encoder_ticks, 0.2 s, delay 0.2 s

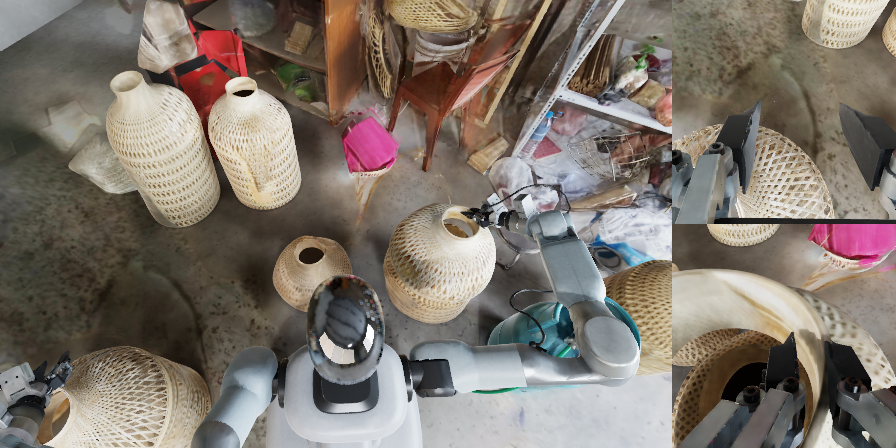R joints -56 -23 13 88 85 -15 -48, 518 -443 649, 59 48 -65, 62 -78 -2, 13. L joints 18 81 60 -100 -110 11 50, 57 708 775, 69 35 -63, 45 -89 0, 50. Camera -82 18 1651, 49 -1 -87, -3 -100 -1
1406,1785,2201,3045,3015,1873,1498,13,2254,2972,2730,910,799,2175,2614,50

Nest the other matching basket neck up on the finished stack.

1421,1699,2273,2982,3062,1794,1411,0,2306,2936,2577,892,769,2204,2642,50
